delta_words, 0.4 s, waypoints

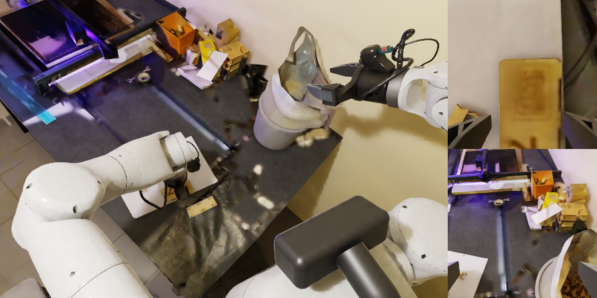R 313 478 478, -54 58 60, 74 1 67, 89. L 4 913 372, 12 99 7, 45 1 -90, 64. Camera 940, 14 86 49, 99 -17 0

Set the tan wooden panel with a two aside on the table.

L right 1 down 13 near 2 tipaway 0 close 1
